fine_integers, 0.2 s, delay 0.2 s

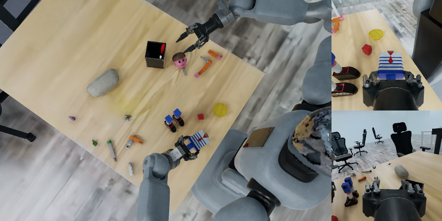R 516 -221 230, 42 84 -33, 86 -49 -16, 60. L 240 65 40, -24 -64 -73, -93 36 -1, 72. Camera 251 250 1356, 14 -18 -97, -82 -57 -1
51582,-22113,22971,-18911,-9625,-12056,6009,23998,6502,4028,13930,-20395,5647,7193

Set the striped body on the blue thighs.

52020,-22235,23771,-18568,-8337,-11215,4891,25194,5586,9000,14133,-20217,6610,3040
